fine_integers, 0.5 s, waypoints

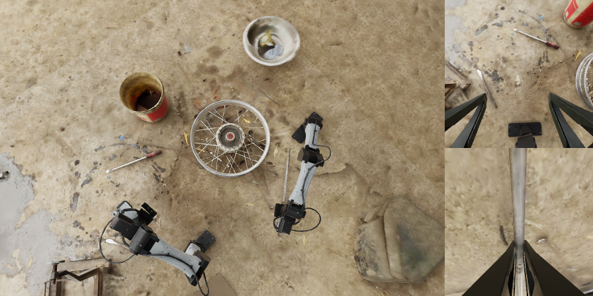R -190 16 32, 0 0 -100, 84 54 0, 14. L 274 478 311, 49 -2 -87, -1 -100 2, 98. Camera 9 249 1465, 17 -18 -97, -73 -68 0
-18952,1592,3214,-15062,-27531,52,1430,27428,47776,31120,30194,-134,7940,9820

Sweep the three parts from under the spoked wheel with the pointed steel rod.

-26196,-2103,5927,-8571,-29742,-210,0,27426,47775,31122,30193,-134,7941,9820
